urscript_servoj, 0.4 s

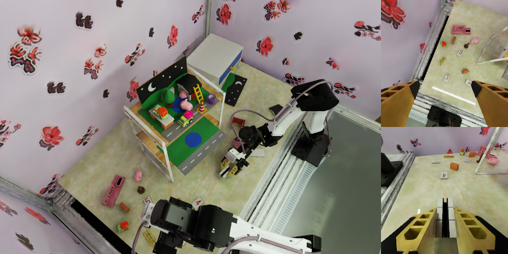R joints 48 106 33 45 -28 -16, 219 58 48, 16 89 -42, 98 -17 0, 26. L joints 19 68 81 -73 0 0, 251 395 271, 47 17 -86, 35 -94 0, 93. Camera 119 448 1024, 31 -42 -86, -81 -59 0
servoj([0.8447, 1.8570, 0.5783, 0.7780, -0.4941, -0.2735]) # right
rq_move(184) # right
servoj([0.3373, 1.1862, 1.4184, -1.2703, 0.0085, 0.0029]) # left
rq_move(0) # left

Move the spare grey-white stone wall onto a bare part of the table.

servoj([0.8402, 1.8554, 0.5705, 0.7796, -0.5013, -0.2794]) # right
rq_move(212) # right
